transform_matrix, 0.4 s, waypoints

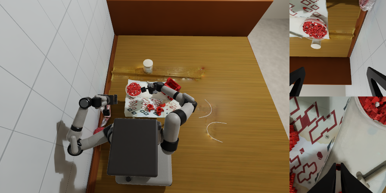R 474 -40 94, 1 22 -98, 95 31 8, 7. L 281 258 352, 55 0 -83, -1 100 -1, 89. Camera -194 -30 1315, 46 3 -89, 3 -100 -2
right matrix: -0.318 0.948 0.015 0.474 0.926 0.307 0.220 -0.040 0.204 0.084 -0.975 0.094; gripper: 0.007
left matrix: -0.833 -0.006 0.553 0.281 -0.010 1.000 -0.003 0.258 -0.553 -0.008 -0.833 0.352; gripper: 0.089

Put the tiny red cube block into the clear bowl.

right matrix: -0.139 0.975 0.173 0.521 0.941 0.076 0.329 0.076 0.308 0.209 -0.928 0.095; gripper: 0.001
